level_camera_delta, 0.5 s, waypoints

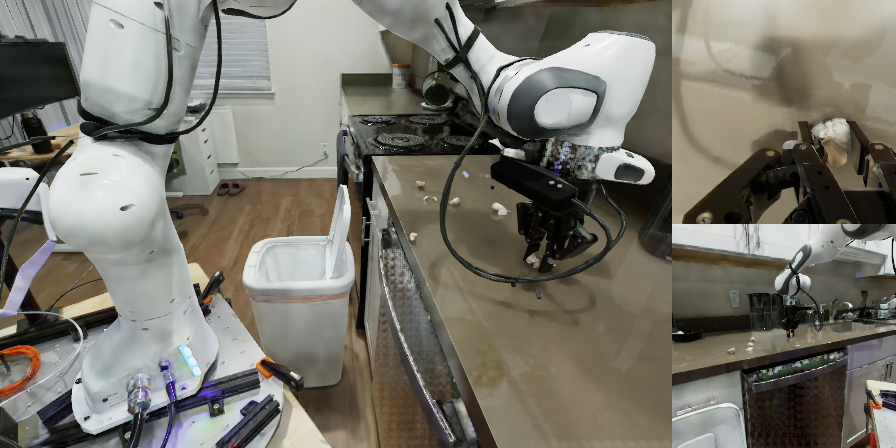R 359 337 471, 0 100 0, -27 0 96, 30. Camera 350, 0 49 87, 100 0 0

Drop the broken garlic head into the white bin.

R498496500499500500470
